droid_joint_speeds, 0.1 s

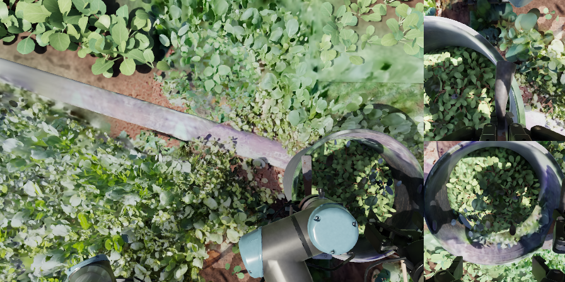R joints 45 -126 110 -96 -70 -41, 378 -368 527, 49 -1 -87, 1 100 -1, 88. L joints 25 -74 77 -101 -92 -67, 383 -226 407, 3 -14 -99, -4 99 -14, 13. Camera 461 -5 1225, 9 3 -100, 3 -100 -3

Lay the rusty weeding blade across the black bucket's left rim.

[0.00, 0.00, 0.00, 0.00, 0.00, 0.00, 0.00, 0.00, 0.01, -0.03, 0.01, 0.00, 0.00, 0.62]
